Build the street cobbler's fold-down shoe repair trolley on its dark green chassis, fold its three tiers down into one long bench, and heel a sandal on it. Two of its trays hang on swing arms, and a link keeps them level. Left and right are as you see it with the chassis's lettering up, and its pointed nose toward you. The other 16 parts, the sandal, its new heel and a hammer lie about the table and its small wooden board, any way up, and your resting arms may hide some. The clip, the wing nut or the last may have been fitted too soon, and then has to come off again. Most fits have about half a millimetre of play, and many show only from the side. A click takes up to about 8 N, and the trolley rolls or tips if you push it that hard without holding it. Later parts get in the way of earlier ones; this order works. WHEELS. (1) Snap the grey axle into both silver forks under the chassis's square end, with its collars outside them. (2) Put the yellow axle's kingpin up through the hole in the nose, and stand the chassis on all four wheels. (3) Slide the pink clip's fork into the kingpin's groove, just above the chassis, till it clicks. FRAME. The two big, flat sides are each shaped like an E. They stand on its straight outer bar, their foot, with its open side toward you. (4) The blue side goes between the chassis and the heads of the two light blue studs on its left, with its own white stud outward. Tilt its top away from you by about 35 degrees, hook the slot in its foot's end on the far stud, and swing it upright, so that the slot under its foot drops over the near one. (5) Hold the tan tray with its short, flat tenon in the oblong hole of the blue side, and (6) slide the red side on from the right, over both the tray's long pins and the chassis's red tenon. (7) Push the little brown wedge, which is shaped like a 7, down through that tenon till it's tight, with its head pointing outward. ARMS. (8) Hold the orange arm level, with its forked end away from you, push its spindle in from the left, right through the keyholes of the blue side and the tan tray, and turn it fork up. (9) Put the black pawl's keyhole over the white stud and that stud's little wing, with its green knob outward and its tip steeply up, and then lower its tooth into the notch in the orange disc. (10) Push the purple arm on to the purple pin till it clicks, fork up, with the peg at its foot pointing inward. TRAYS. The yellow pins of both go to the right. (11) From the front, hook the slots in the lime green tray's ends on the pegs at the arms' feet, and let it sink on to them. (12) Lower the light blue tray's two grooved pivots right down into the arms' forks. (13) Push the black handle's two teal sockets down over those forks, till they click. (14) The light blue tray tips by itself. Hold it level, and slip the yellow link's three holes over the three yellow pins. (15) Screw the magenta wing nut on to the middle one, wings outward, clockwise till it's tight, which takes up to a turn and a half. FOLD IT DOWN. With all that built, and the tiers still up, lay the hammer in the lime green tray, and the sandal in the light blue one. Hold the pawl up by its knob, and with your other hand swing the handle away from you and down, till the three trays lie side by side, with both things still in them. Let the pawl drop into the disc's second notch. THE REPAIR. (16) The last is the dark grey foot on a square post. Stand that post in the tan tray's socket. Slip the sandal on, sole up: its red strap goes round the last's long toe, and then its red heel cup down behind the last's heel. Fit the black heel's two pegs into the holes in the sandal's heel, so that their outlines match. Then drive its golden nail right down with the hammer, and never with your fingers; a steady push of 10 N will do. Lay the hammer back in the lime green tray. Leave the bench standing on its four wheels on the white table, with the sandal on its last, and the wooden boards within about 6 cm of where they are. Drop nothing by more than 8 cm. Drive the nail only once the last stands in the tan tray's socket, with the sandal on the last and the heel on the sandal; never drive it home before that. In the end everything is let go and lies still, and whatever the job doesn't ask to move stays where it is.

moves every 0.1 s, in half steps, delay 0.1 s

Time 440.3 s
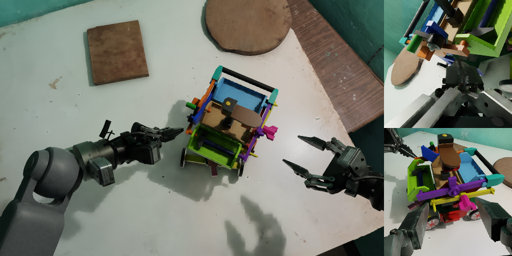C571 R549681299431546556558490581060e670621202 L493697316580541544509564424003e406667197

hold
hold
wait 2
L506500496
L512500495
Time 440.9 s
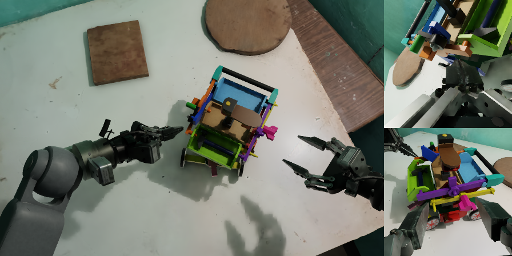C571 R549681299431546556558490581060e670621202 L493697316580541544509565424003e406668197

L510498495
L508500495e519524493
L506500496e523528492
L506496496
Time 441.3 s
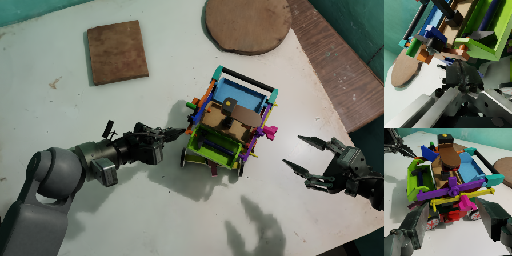C571 R549681299431546556558490581060e670621202 L495697315580541544508564424003e408670196

L504496498
L506500496
L506500496e514518495
L506500496e514516495
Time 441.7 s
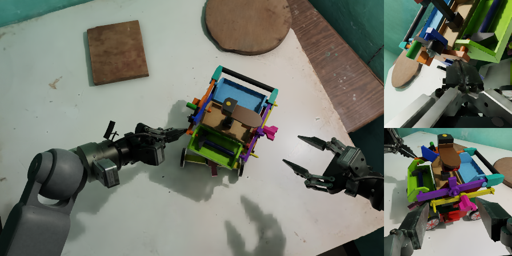C571 R549681299431546556558490581060e670621202 L495697315580541544509565424002e410672196

L504498498
L502496498
L502496498
hold
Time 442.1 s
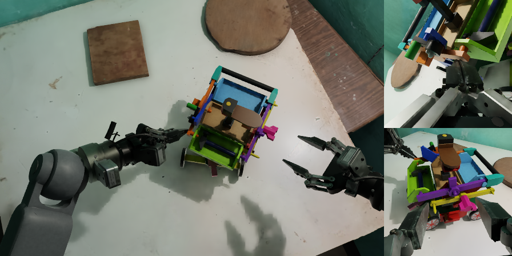C571 R549681299431546556558490581060e670621202 L496697315580541544509564424002e411673195

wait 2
L496500500
L490498501
L486498503
L484500505
L460492499500498502540e495492488
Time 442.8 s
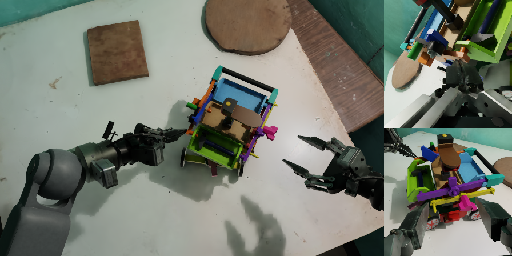C571 R549681299431546556558490581060e670621202 L495696315580541544509565424002e411673195

L436484492500498502540e486480477
L450488497500498502540
L451480491500498502531
L439462480500500500519
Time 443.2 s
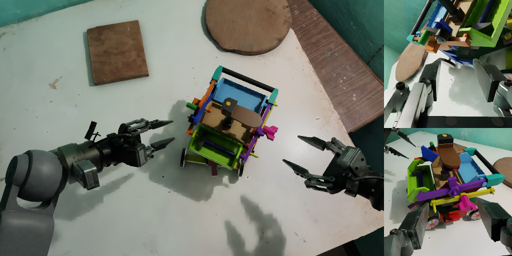C571 R549681299431546556558490581060e670621202 L486693313580541544509564424045e408669192

L427442477500498502510
L434436475
L461460485
L484490499
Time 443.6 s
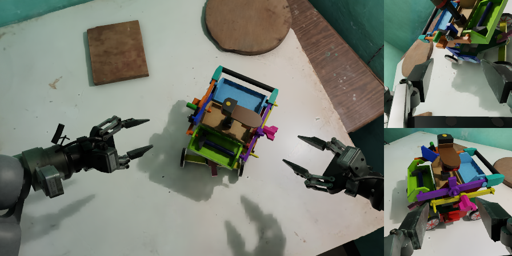C571 R549681299431546556558490581060e670621202 L476683308580541543509564424059e405663187

L498504500
hold
hold
hold
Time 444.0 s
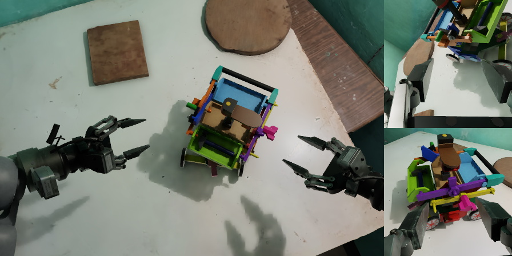C571 R549681299431546556558490581060e670621202 L474681308580541544509564424059e405663186

hold
hold
hold
hold
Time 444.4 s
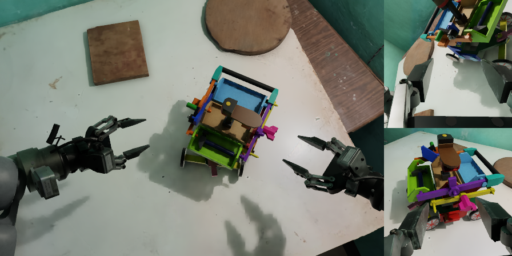C571 R549681299431546556558490581060e670621202 L474682308580542544508564424059e405663186

hold
hold
hold
hold
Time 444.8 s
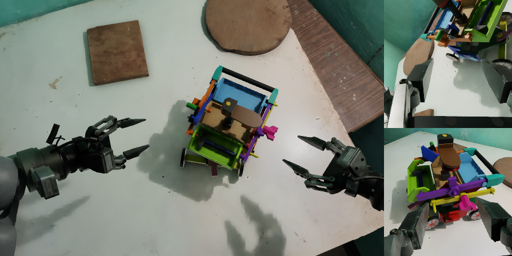C571 R549681299431546556558490581060e670621202 L474682308580542544509564424059e405663186

done
